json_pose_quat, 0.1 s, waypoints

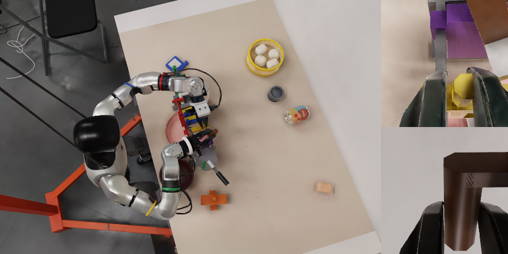R 381 -26 255, 95 25 -18, -24 97 5, 17. L 368 35 176, 4 -76 -65, -100 -5 -1, 11. Camera 224 -340 1413, 7 29 -95, 97 -24 0
{"right": {"position": [0.381, -0.026, 0.255], "rotation": [0.635, -0.077, 0.763, 0.097], "gripper": 0.017}, "left": {"position": [0.368, 0.035, 0.176], "rotation": [0.285, 0.656, -0.629, 0.304], "gripper": 0.011}}

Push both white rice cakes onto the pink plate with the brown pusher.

{"right": {"position": [0.378, -0.036, 0.295], "rotation": [0.632, -0.070, 0.766, 0.095], "gripper": 0.000}, "left": {"position": [0.368, 0.039, 0.174], "rotation": [0.285, 0.659, -0.627, 0.301], "gripper": 0.000}}
